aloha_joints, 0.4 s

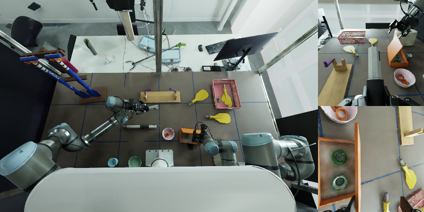R joints 4 -108 144 -86 62 7, 288 -359 190, 51 -8 -86, 85 -13 52, 86. L joints -47 -120 -86 -171 -135 -10, 470 101 257, -2 -82 -57, -100 2 0, 37. Camera 152 -4 1276, 32 0 -95, -2 -100 -1
[-0.818, -2.091, -1.505, -2.985, -2.356, -0.178, 0.42, 0.075, -1.886, 2.516, -1.494, 1.075, 0.116, 0.98]

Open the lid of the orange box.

[-0.818, -2.091, -1.505, -2.985, -2.356, -0.178, 0.00, 0.357, -1.770, 2.404, -1.408, 1.268, -0.109, 0.98]
